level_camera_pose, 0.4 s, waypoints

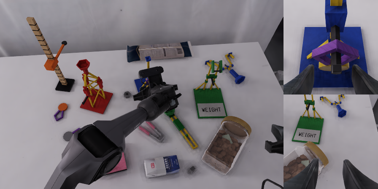R 324 502 242, -7 62 78, 100 0 9, 31. L 8 677 498, -18 71 68, 97 0 26, 44. Camera 707, -3 82 58, 100 4 0
R581626311493562578600500509031 L502669375482571568597500526044

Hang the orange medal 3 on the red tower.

L502669375482571568597500526045
